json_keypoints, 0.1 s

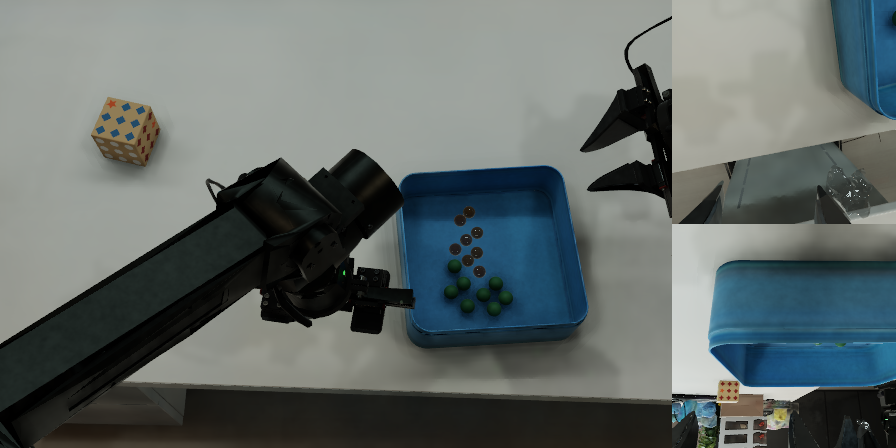R 431 -254 114, -5 67 -74, -100 -7 0, 45. L 262 21 115, 0 -13 -99, -17 -98 13, 45. Camera 26 0 872, 40 3 -91, 2 -100 -2
{"right": {"points": [436.6, -334.3, 202.3, 463.0, -251.3, 113.7, 398.6, -256.1, 113.5]}, "left": {"points": [261.6, 37.0, 233.7, 256.5, -10.6, 119.0, 267.3, 52.9, 110.5]}}

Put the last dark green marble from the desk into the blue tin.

{"right": {"points": [434.8, -334.2, 206.0, 461.8, -251.6, 117.1, 396.9, -256.5, 116.7]}, "left": {"points": [261.7, 36.9, 233.7, 256.5, -10.7, 119.0, 267.2, 52.8, 110.6]}}
